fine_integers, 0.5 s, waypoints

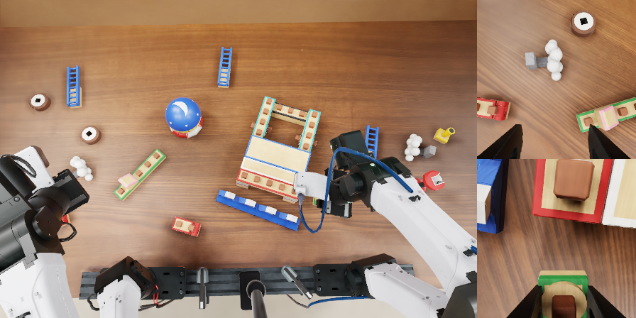R 187 -181 52, 2 17 -99, 98 -19 -1, 30. L 195 377 190, 48 30 -82, 53 -85 0, 43. Camera 61 29 780, 30 -1 -95, -2 -100 0
18703,-18111,5248,-23310,-19187,-1809,3043,19530,37675,18995,-27460,-7849,-8549,4306

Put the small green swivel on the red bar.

19152,-18049,5705,-23391,-19283,-2022,0,19522,37702,18985,-27453,-7853,-8552,4359
